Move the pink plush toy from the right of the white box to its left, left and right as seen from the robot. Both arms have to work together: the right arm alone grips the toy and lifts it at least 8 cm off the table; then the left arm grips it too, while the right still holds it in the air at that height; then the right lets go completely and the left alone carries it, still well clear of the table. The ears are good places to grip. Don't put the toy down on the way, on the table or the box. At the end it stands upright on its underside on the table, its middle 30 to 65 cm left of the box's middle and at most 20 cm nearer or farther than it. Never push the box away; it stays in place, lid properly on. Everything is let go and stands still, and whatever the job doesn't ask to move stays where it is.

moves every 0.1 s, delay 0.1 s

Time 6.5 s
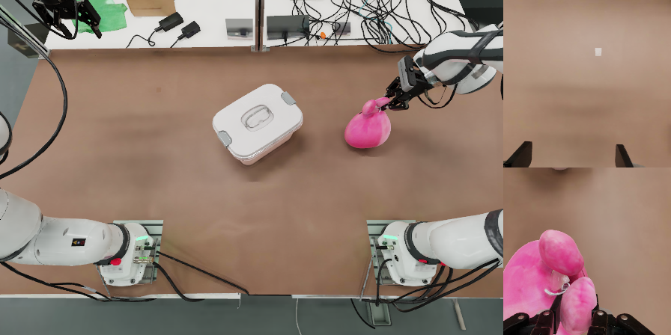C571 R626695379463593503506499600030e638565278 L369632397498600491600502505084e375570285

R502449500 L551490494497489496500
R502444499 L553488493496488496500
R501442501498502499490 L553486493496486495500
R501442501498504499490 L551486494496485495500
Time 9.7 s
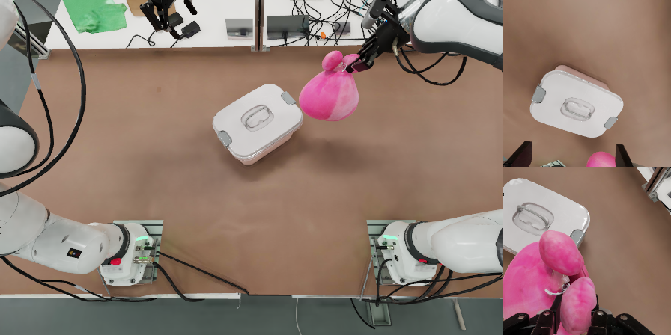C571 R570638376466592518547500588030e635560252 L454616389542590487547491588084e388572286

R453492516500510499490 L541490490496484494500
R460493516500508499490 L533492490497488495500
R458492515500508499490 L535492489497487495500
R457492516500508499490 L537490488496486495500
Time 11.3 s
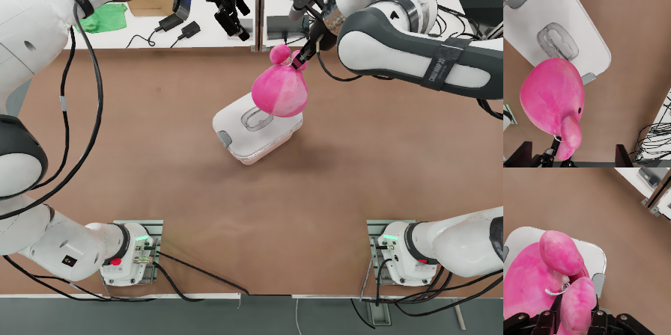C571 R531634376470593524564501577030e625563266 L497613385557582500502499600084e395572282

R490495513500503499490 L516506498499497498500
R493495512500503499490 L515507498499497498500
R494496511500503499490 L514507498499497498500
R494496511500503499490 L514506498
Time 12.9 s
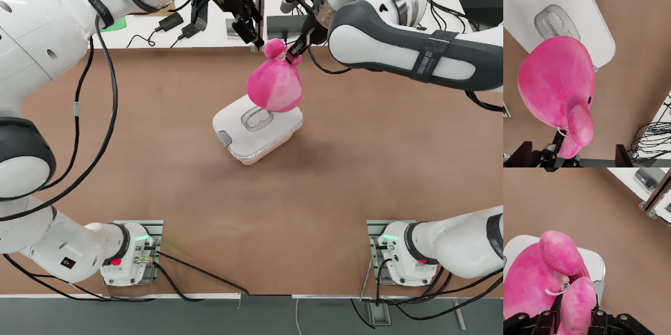C571 R527633380472593525566500575029e623564271 L505617384558581502497500600084e398573283

R503500498
R502500498
R502500498
R502500498
hold
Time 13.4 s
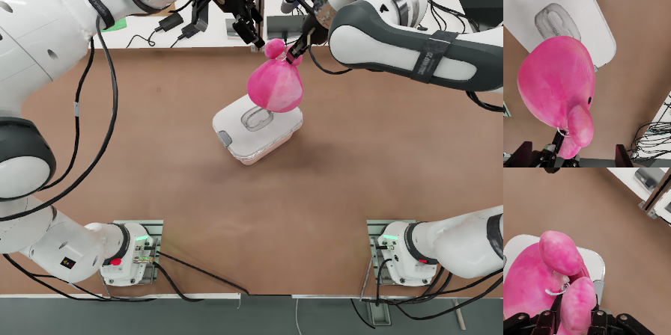C571 R527633380472593525566500575029e623564271 L505617384559581502497500600084e398573283

hold
hold
hold
hold
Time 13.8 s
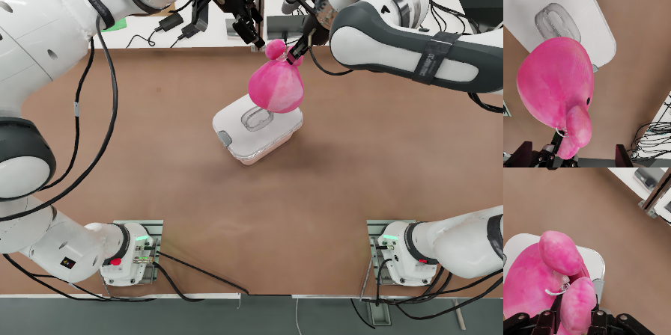C571 R528633379472593525566500575029e623564270 L505617384559581502497500600084e398573283

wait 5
L505509501500500499500
L512519503499499497500
L518528503499499497500
L523532503500500497500
L523529503500502497500
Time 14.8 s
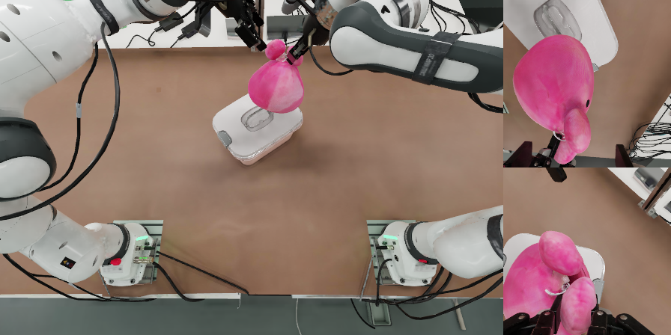C571 R528633379472593525566500575029e623564270 L507621384560580502495502600084e399573283

L522525503501502498500
L519520503501502498500
L518516503502502499500
L516512503502503499500
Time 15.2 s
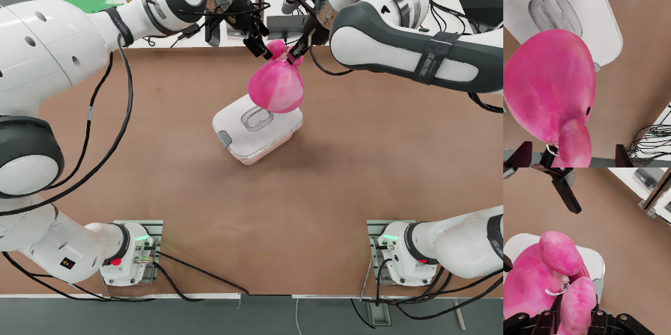C571 R528633379472593525566500575029e623564270 L512628384562579502494503600084e400575285

L514511502502503499500
L513510503502503499500
L513510503
L513509503
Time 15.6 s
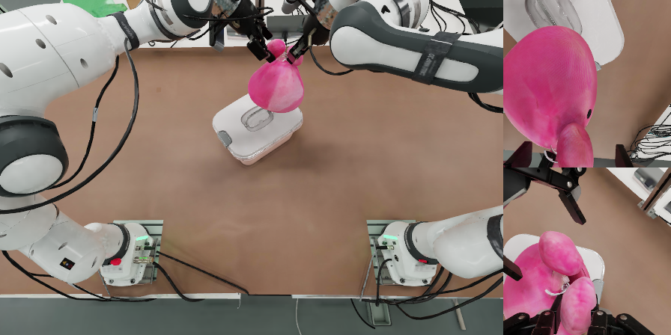C571 R528633380472593525566500575029e623564270 L514631384562579502494502600084e401575286

L512507503501502500460
L510505503501502500460
L509503503501502499460
L508503504501502499460
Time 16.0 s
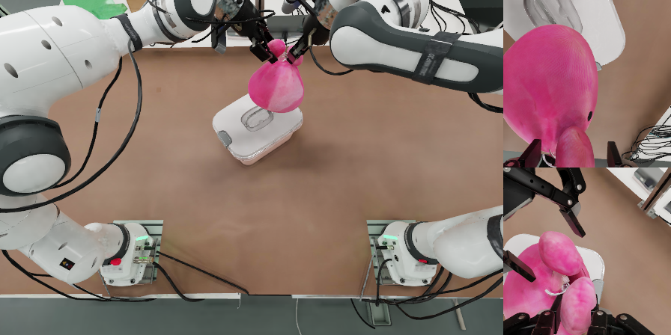C571 R528633380472593525566500575029e623564270 L515632384562579502494502600062e402576286

L508502504501502499460
L508502503501502499460
L508502503501502499470
R498499500 L507501503501502500470
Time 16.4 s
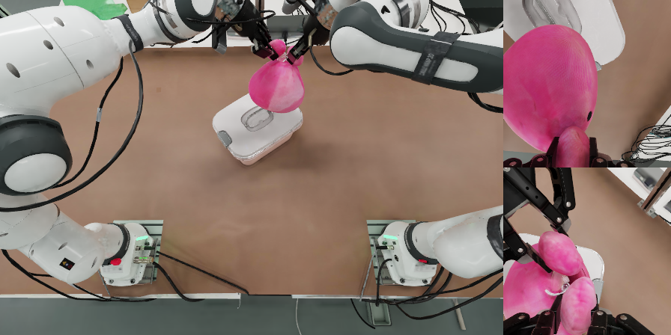C571 R528633380472593525566500575029e623564270 L515633384562579502495502600030e402576286

R497498499 L506500502501502500470
R495498498 L505500501
R494498497 L503500500
R493498496 L502500499
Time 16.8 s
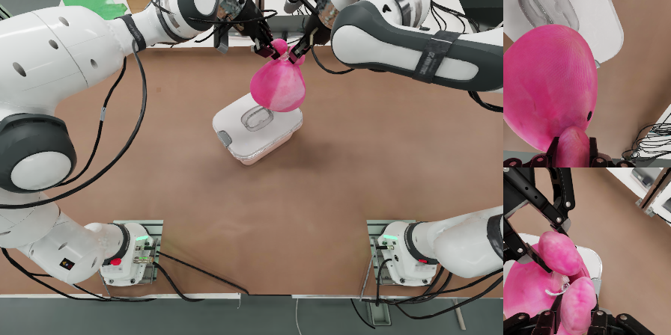C571 R530634381472593525567500574029e623564271 L516633385562578502496502600030e403577287

R493498496 L502500498
R493498496 L500498498
R493498496 L499497498
R493498496 L499497498
R493498496 L499497498
R493498496 L499497498
R493498496 L499497498
R493498496 L499497498
R493498496 L499497498
R493498496 L499497498
R493498496 L499497498
R493498496 L499497498
R493498496 L499497498
R493498496 L499497498
R493498496 L499497498
R493498496 L499497498
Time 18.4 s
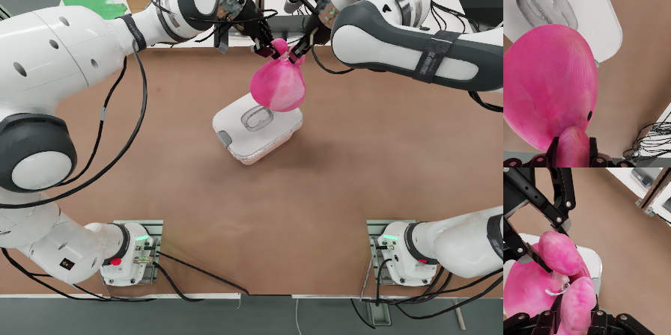C571 R530634381472593525567500574029e623564271 L516633386562578502497501600030e403577288

R493498496500499500540 L499497498
R493498496500499500540 L499497498
R493498496500499500540 L499497498
R495499498500499500540 L498497498
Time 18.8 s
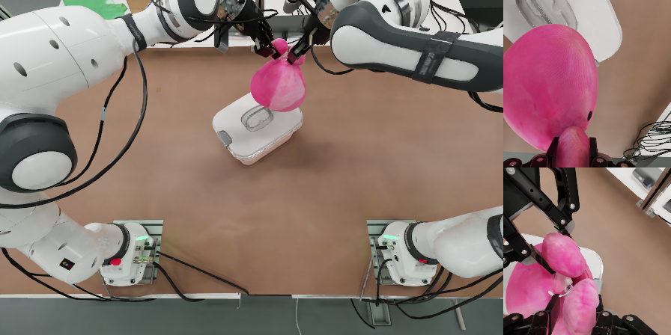C571 R528633380472593525566500575044e623564270 L517633385562578501497500600030e403577288

R500501501500500500534 L497498499
R505502503500501500522 L496499500
R508504505499501499511 L495500500
R509504505 L495499500
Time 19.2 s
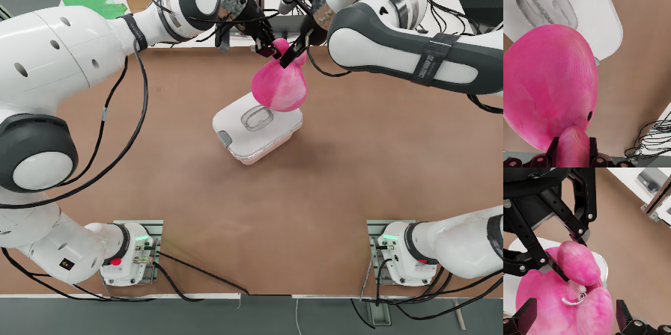C571 R526632379471592525565500576084e623564270 L517632385563578501498500600030e403577288

R508504505 L495499500
R507503503 L495499500
R505502501 L495499500
R503500499 L496499500
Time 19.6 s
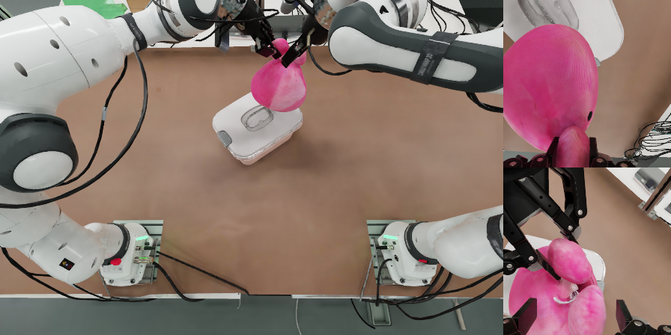C571 R527633380471593525566500575084e623564271 L517632385562578501497501600030e403577288

R501499498 L497499499
R501499498 L498499499
R504488495 L498499498
R507477493 L498499498
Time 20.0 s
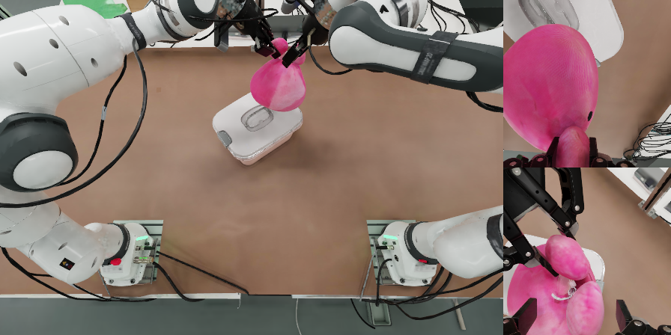C571 R528633380472593525566500575084e623564271 L516632385562578501497502600030e403577288

R511464489 L498499498
R515455486 L498499498
R514459486 L498499498
R515458485 L488500498
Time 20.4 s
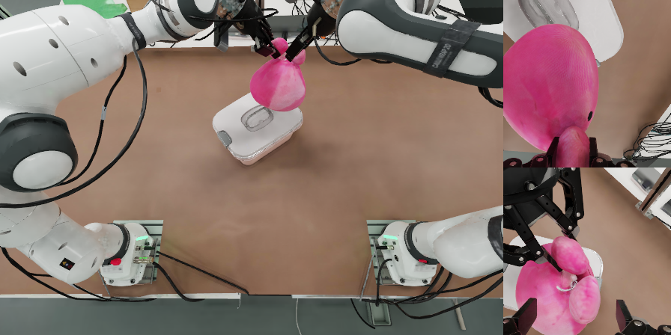C571 R530625379473593525566499575084e624564269 L516632385562578501497502600030e403577288

R514458484 L478500498500502500490
R512466487 L476502498
R510471488 L464502497501505500490
R508475489 L457503495501507500490
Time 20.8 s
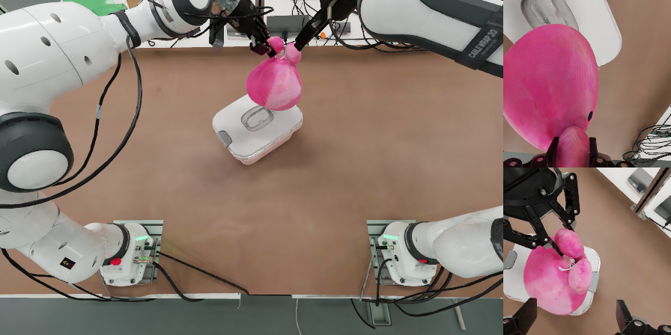C571 R534613375473593525566499575084e626562264 L512632386561579500496502600030e401576287

R507479490 L454503493501508499490
R505485492 L451502492501509498490
R504491494 L451501491501509497490
R502495495 L451501491501510497490
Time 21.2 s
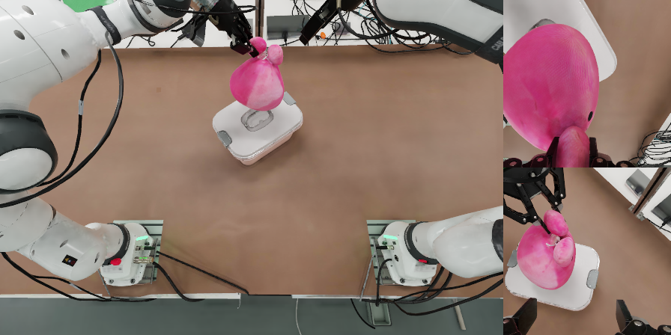C571 R535607374473593525566499575084e627562263 L498632386559581497503502600030e396573285

R502498495 L464500491501508497490
R501498495 L465500492501509496490
R501498496 L464500492501509496490
R502498496 L459501492500511496490
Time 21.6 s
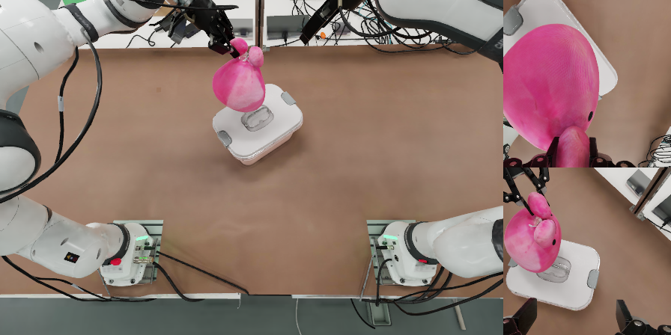C571 R535607374473593525566499575084e627562263 L485632385558581493510502599030e392571282

R502499497 L467501494501509496490
R502500497 L466500494501509496490
R501501498 L465499493501510495490
R501502498 L461499492501511495490
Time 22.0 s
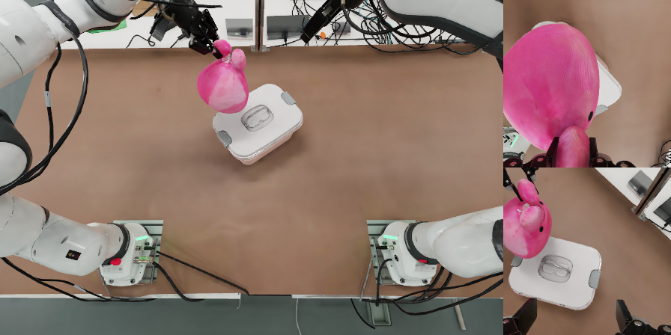C571 R535606373472593524566500575084e627562262 L473633385556582487518503598030e389570282

R501503499 L469499494501509495490
R501502499 L467499495501510495490
L466499494501511495490
L462499493502512496490
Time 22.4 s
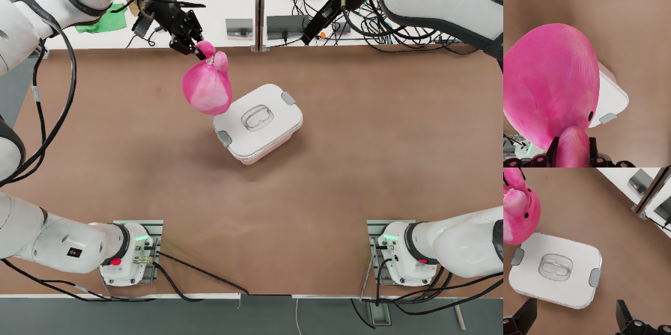C571 R536607372472593524566500575084e628562262 L460633384555581482526504596030e386569281

L470499496502510496490
L468498497502510496490
R499500502 L465499497502511497490
R499500502 L460499497503512497490
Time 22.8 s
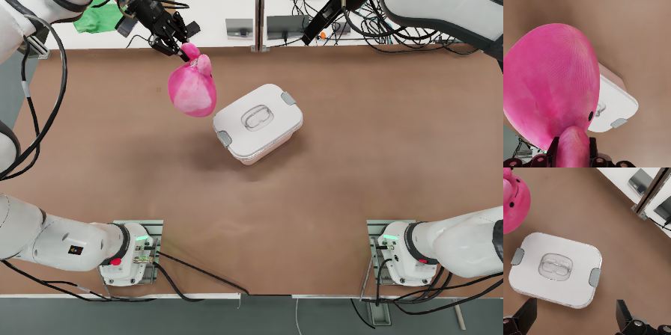C571 R536606372472593524566500575084e628562261 L449633382554581476534505594030e383569281

R499500502 L467499500503510498490
R499500502 L465500501503511498490
R499500502 L463501500503512498490
R499500501 L459502500503513498490
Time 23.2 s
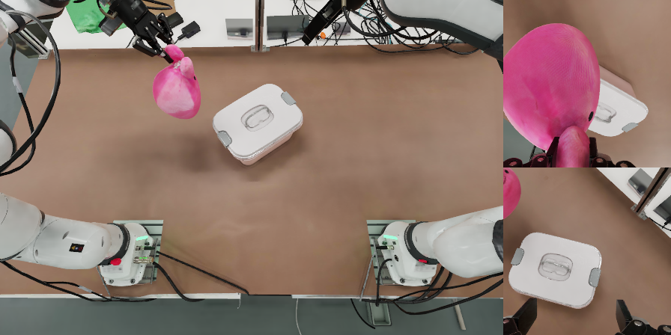C571 R536606372472593524566500575084e628562261 L437632380553580472542505591030e381569282

L467503503503510498490
L469512504503510498490
L471521504503511498490
L468529503502513498490
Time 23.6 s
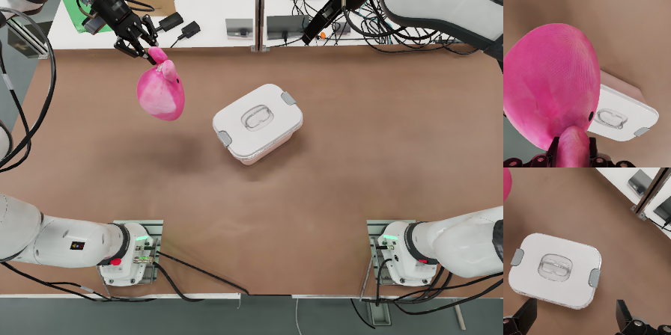C571 R536606373472593524566500575084e628562261 L425633379550581468549504587030e379569282

L477527504502511498490
L485536505502510498490
L492544504502510498490
L495552503502511498490
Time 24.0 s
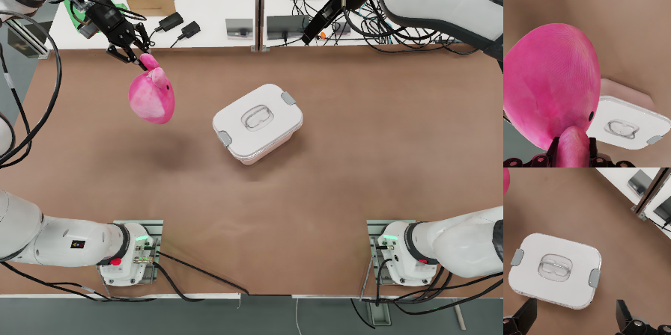C571 R536606373472593524566500575084e628562261 L417641378546581464556504582030e378571285

L498545505502509498490
L501547506503508498490
L504549506503508498490
L506554505504509498490
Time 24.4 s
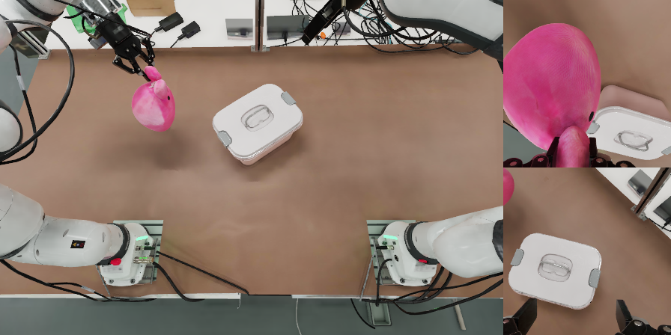C571 R536606373472593524566500575084e628562261 L415651377544580460561505579030e378572288

L508546505504508498490
L508548505503507498490
L507550505503506498490
L506555505504506498490
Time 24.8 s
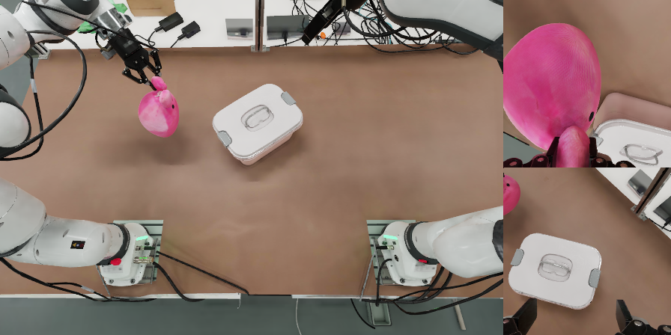C571 R536606373472593524566500575084e628562261 L416663377543580458564505576030e379574291

L506547505504505498490
L506548504503504498490
L506546504503504498490
L506544504503504498490
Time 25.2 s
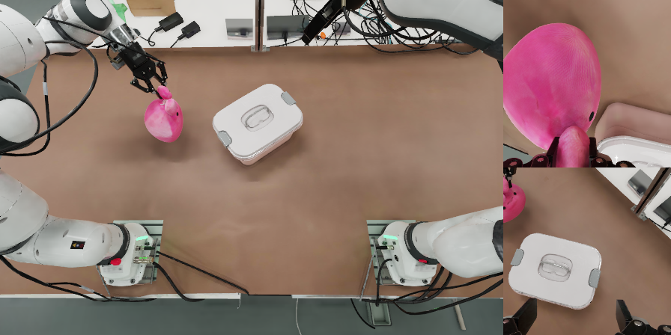C571 R536606373472593524566500575084e628562261 L416675377542580458566505575030e379576295

L506539504503503498490
L506535505503503498490
L506530505504503498490
L506527505504503498490
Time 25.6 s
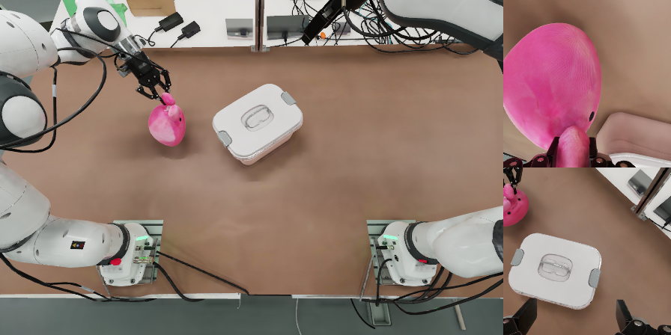C571 R536606373472593524566500575084e628562261 L416684377541580457566506575030e380578297

L507524504504503498490
L507521504503503497490
L507520504503503497490
L506520504503503497490
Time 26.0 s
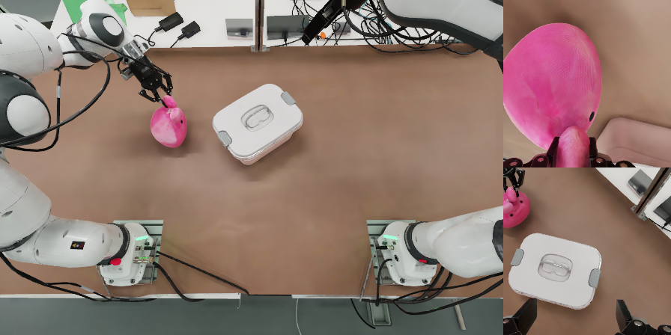C571 R536606373472593524566500575084e628562261 L416688377541581457566506575030e380579299

L506521505504502497490
L507521504504502497490
L507518504503502497490
L508515504503502497490
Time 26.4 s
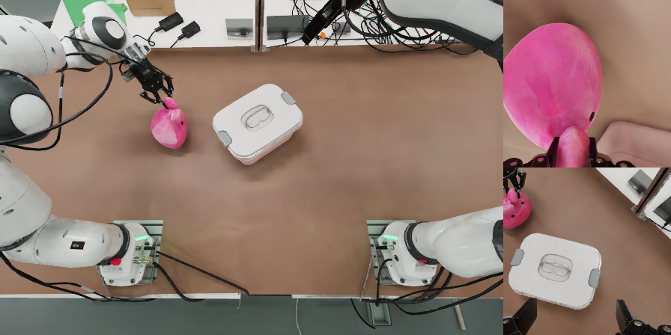C571 R536606373472593524566500575084e628562261 L415690377541581457566506575030e380580300

L508512504503502497490
L508511505503502497490
L508511505503502497490
L508511505503502497490
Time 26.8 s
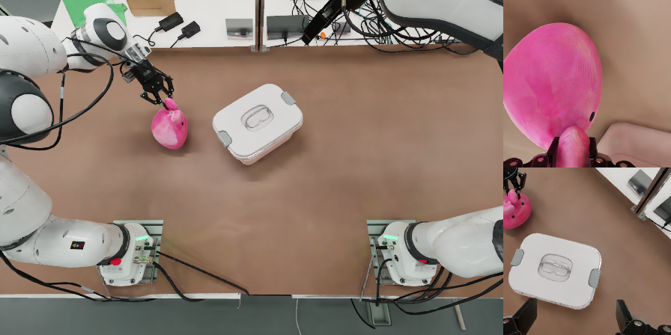C571 R536606373472593524566500575084e628562261 L415691377541581457567506574030e380580300

L507510504503502497490
L506507502502501498490
L505505502
L505505503
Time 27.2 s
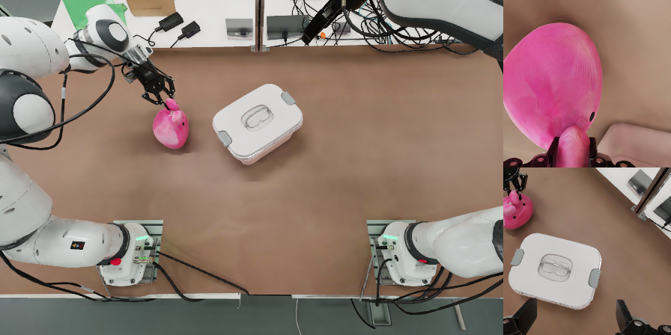C571 R536606373472593524566500575084e628562261 L416692377541581458568504573030e380581300

L504505503
L504506503
L504506503
L503506502
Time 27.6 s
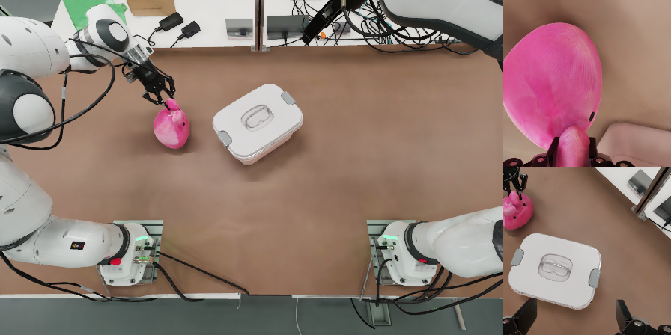C571 R536606373472593524566500575084e628562261 L416692377541581458568503573030e381581300

L503506502
L503505502
L502505502
L502505502
L502505502
L502505502
L502505502
L502505502
L502505502
L502505502
L502505502501500499540
L502505502501500499540
L502505502501500499540
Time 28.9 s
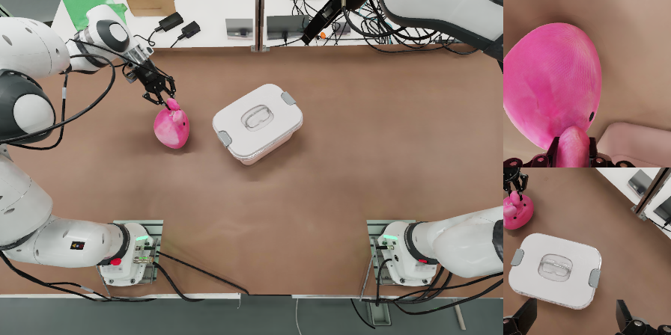C571 R536606373472593524566500575084e628562261 L417693378542581459568502573034e381581301

L500503499499500500540
L498497497498500500536
L497492498499499500524
L497491499499499500513
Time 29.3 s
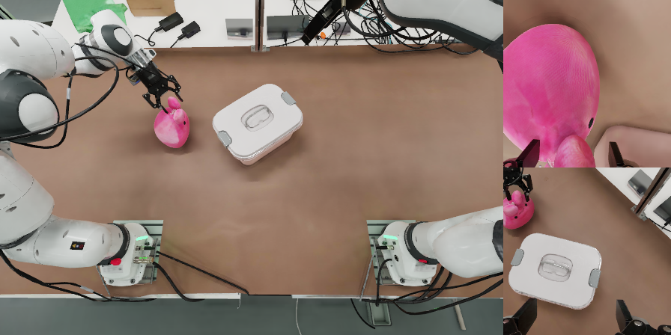C571 R536606373472593524566500575084e628562261 L418696378542581459568501573077e381582302

L497491499
L497491499
L497491498
L497493498
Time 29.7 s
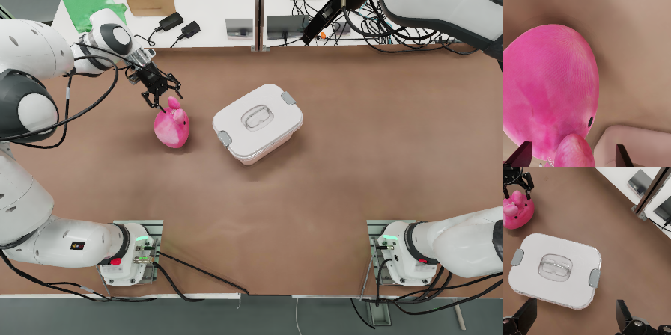C571 R536606373472593524566500575084e628562261 L418695378542581459568501573085e381582301

L498496498
hold
hold
L501502499
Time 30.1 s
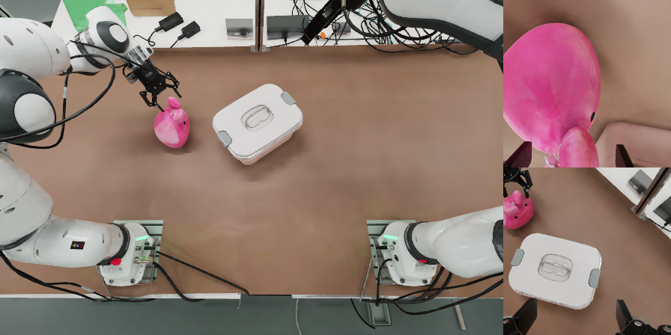C571 R536606373472593524566500575084e628562261 L417693378543581459568501573085e380581301

L495492504
L490482509
L483468516
L478457522
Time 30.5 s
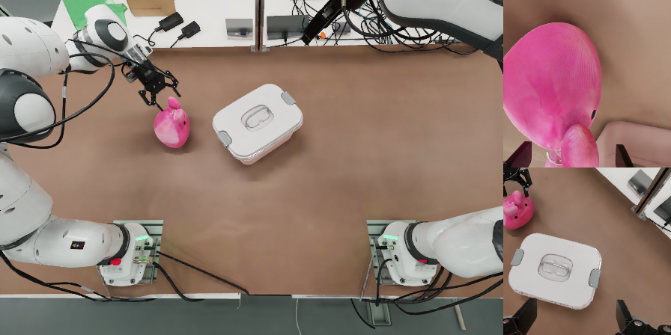C571 R536606373472593524566500575084e628562261 L416691379543580459568502574085e380581301

L476451524
L475449523
L478456520501502503500
L481463517501502504500
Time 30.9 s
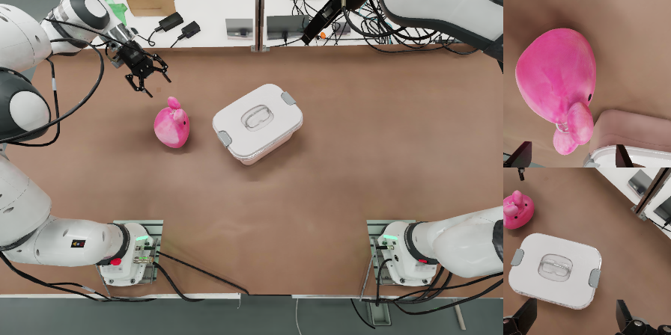C571 R536606373472593524566500575084e628562261 L411676385545579459567500574085e378581300

L486480512500502504500
L491493507500502504500
L493503504500502503500
L494507503500502503500
